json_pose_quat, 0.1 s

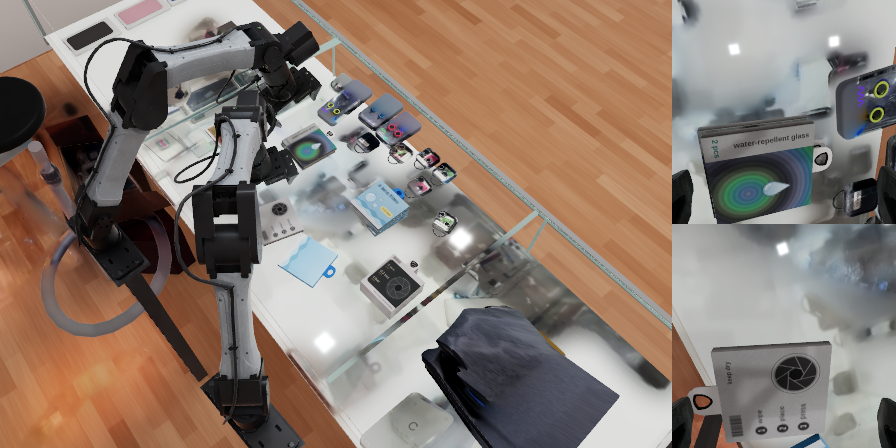R 315 78 79, 13 2 -99, 93 -34 12, 97. L 497 194 94, 27 2 -96, 96 -11 27, 97. Camera -52 -538 1099, 35 38 -86, 73 -68 0
{"right": {"position": [0.315, 0.078, 0.079], "rotation": [0.029, 0.817, 0.573, 0.059], "gripper": 0.097}, "left": {"position": [0.497, 0.194, 0.094], "rotation": [0.083, 0.738, 0.660, 0.110], "gripper": 0.097}}

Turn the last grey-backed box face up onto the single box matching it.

{"right": {"position": [0.308, 0.078, 0.053], "rotation": [0.031, 0.813, 0.579, 0.052], "gripper": 0.098}, "left": {"position": [0.470, 0.204, 0.127], "rotation": [0.230, 0.739, 0.621, 0.128], "gripper": 0.098}}
